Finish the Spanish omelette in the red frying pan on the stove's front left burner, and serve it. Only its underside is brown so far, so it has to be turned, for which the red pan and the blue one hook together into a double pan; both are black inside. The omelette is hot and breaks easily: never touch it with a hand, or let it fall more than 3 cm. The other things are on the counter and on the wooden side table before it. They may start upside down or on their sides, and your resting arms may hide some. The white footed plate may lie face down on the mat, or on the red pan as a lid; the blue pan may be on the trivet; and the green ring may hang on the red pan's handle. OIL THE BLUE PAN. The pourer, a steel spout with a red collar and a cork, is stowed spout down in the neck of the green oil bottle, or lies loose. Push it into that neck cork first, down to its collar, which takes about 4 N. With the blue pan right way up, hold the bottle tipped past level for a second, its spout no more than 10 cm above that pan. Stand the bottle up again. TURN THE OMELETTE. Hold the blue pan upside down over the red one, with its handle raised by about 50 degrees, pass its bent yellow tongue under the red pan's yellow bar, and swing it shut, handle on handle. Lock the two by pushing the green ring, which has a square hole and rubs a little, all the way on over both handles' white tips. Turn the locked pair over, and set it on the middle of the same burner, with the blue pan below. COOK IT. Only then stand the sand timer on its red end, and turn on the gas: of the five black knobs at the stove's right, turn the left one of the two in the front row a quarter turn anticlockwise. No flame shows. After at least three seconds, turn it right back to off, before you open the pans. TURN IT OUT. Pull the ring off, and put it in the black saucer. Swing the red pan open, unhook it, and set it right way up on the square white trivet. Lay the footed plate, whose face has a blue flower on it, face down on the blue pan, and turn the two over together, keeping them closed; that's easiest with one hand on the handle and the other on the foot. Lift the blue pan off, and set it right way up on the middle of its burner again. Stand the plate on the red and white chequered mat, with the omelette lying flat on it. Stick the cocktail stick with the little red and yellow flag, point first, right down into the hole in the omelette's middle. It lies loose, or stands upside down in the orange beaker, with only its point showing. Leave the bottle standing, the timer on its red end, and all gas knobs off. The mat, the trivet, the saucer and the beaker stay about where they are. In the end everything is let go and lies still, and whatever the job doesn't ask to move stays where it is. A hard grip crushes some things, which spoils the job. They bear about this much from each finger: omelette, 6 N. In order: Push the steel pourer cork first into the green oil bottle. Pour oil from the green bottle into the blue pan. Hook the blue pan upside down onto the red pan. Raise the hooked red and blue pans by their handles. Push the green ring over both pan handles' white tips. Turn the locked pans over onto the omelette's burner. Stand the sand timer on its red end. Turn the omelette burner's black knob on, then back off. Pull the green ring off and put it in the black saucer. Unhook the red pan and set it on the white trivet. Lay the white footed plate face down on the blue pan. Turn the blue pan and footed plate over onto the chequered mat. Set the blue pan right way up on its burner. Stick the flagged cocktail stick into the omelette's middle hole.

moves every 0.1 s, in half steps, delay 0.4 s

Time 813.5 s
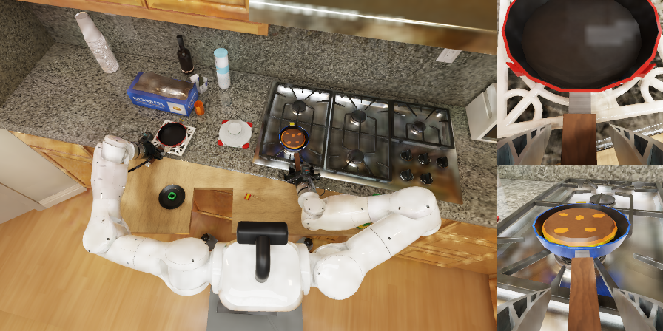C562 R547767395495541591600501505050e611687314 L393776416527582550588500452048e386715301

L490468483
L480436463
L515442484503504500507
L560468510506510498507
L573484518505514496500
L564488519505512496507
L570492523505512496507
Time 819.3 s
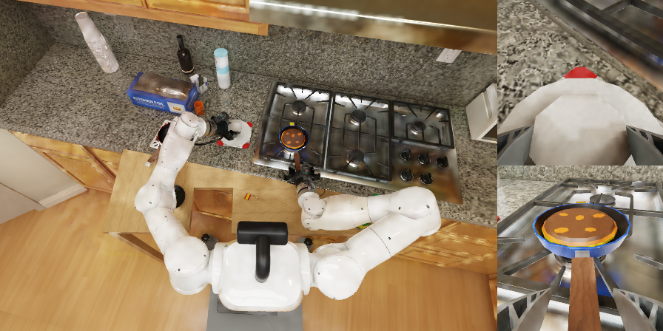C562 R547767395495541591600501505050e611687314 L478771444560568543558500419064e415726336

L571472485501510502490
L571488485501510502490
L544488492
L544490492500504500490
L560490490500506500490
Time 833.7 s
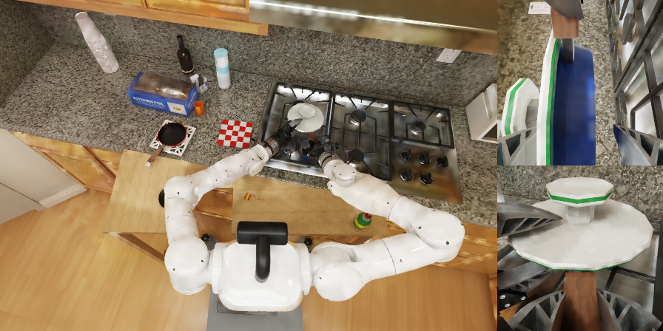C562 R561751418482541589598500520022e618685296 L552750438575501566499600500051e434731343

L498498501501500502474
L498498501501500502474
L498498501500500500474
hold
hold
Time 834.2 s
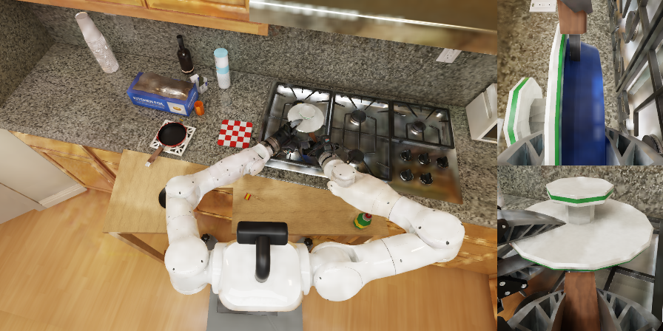C562 R561751418482541589598500520022e618685296 L552749438575500566499600501026e435731344

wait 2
R500500500500500500529
R500500500500500500529
R502504499498500501523
R502510496497500500505 L503496500
R503508498 L503496500
R503506498 L502496499
R502504499
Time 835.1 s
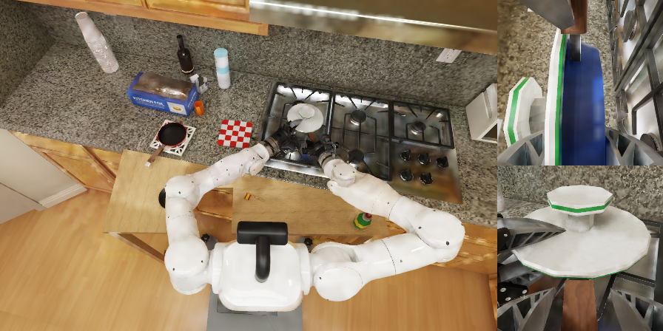C562 R561749418481540590598501520049e618685296 L551750439575501566499600500026e435731344

hold
hold
hold
hold
R505488474
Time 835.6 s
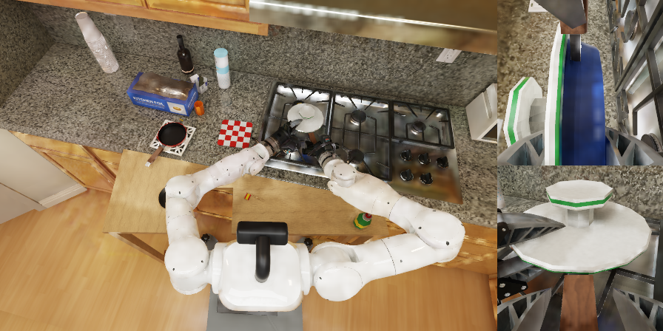C562 R561750418481541589598501520050e619688293 L552749439575500566499600501026e435731344

R509476446
R501478452
R507474455 L492484499508498507490
R523470450 L484470495514496515490
R522464446 L482460493516496518490
R516470471 L492476493510498510490
R522476476 L488468491514496515490
R537476465 L474454489521494524490
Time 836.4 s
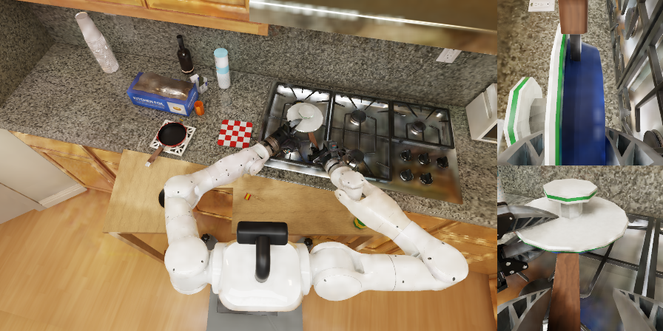C562 R566746405482543589598501520050e622707276 L550747439573501568494600505026e433729344

R529480478 L470432490526494528490
R508490494 L472438486526494528490
L474446485526492528490
L473450488524492529490
L473452488523494530490
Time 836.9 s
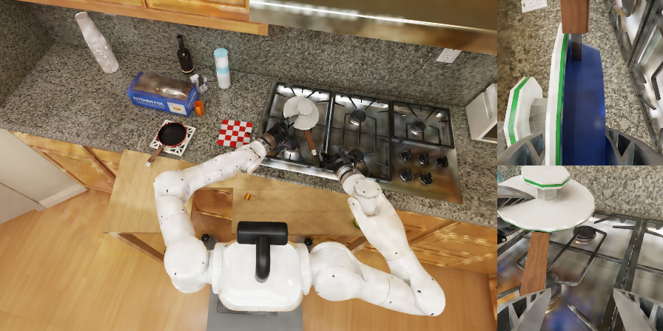C562 R574740398482541589598501520050e618727263 L543736437569503572476595520026e426720344

L468452491524492532490
Re505488496 L467458492524492532490
Re505486496 L470462493523494530490e480462487
L466468495521492532490e480466487
L466470495521492532490
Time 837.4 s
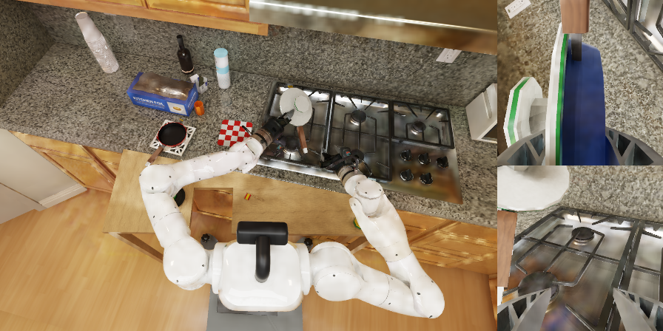C562 R573739397481541589598501520050e617728262 L536723434563505577449578536026e419706343

L469470496521494532490
L466476498521492532490
L464480499520492533490
L464482499518492534490
L463484500520492533490
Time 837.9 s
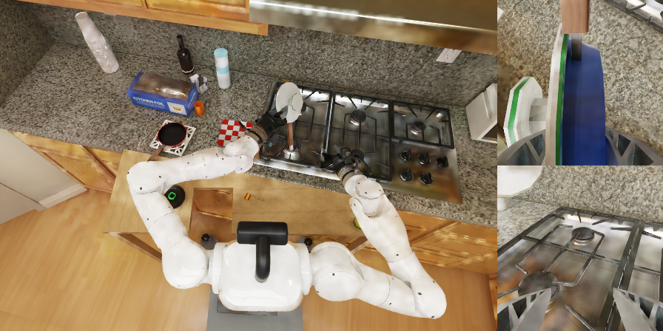C562 R573739397482541589598501520050e618727262 L528715432557507582428552546026e415695340

L466488501520492533490
L464496502518492534490
L464494502518494534490
Re503488498 L461500504516492535490
Re503488498 L462502506516492535490
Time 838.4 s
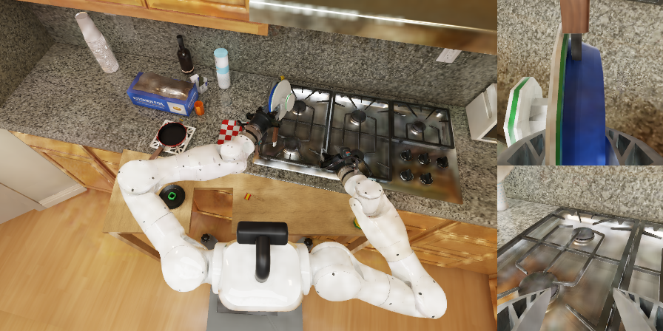C562 R573739397481541589598501520050e618726262 L520711432550508586414519547026e413686336

L464506505516494535490e493488490
L464508505515492534490e494492492
L460512507513492535490
L465514506515494536490
L463518507515492536490
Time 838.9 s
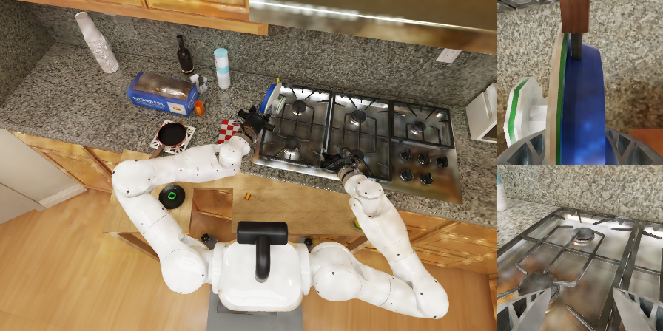C562 R573739397481541589598501520050e618725262 L512712432543510590412483544026e412680333

L463522507512492536490
L462524509512494536490
L460526510513494538490
L463532510513494538490
L464534509512494536490
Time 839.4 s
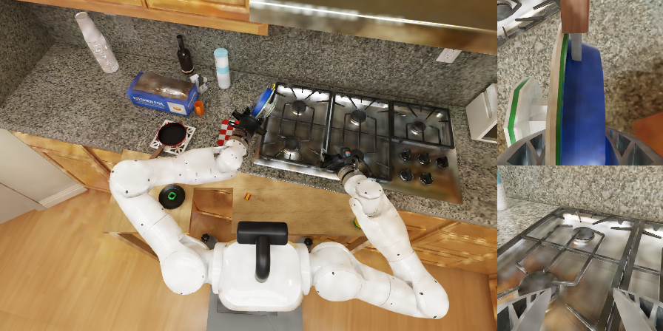C562 R573739397482541589598501520050e618725262 L503718433534513593421451536026e412677332

L461538511510494537490e509504508
L461538514510494537490e510506510
L459546515509492538490
L461550514509494538490
L461552514509494538490
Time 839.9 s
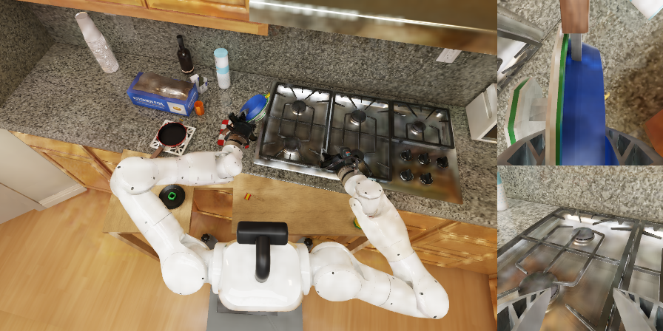C562 R573739397481541589598501520050e618725262 L495727434527514595441424527026e416675333

L458556517509494538490
L462558516507496537490
L460560517507494537490
L472534513505496524490
L476534511503498520490
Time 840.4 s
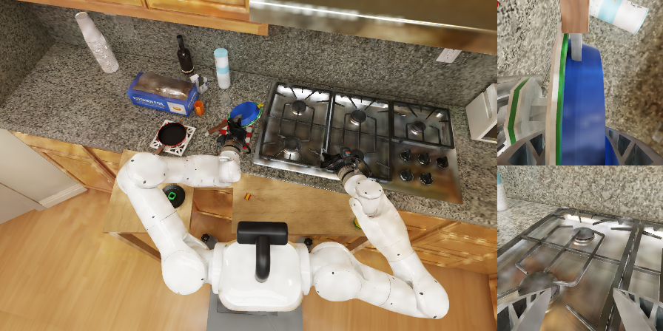C562 R573739397481541589598501520050e618725262 L487741436518516597470407521026e421676337

L475538514506498525490
L474544512505496524490
L484520509504498512490
L490512507505500506490
L492518506504500505490
